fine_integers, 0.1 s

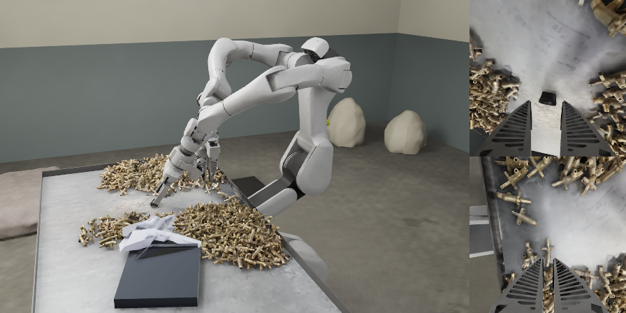R 458 -16 57, -1 -13 -99, 100 -2 -1, 17. L 677 46 46, 41 -37 -83, 33 91 -25, 56. Camera 963 1684 804, -32 -88 -34, -94 35 0
45827,-1611,5741,21717,21371,-1522,1713,67652,4619,4631,3606,25977,-4492,5553

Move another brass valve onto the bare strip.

45771,-1542,3851,21673,21421,-1545,1770,65073,8437,8351,3521,25925,-4560,5632
